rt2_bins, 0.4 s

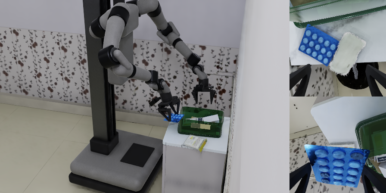R 382 -135 130, 38 -8 -92, 21 98 0, 73. L 478 145 89, 18 -32 -93, -98 0 -19, 81. Base. Camera 844 -1651 1091, -33 82 -47, 93 38 0

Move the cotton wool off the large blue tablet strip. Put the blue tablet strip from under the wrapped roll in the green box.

0 128 128 128 128 128 128 60 135 131 129 120 135 186 3 128 128 128
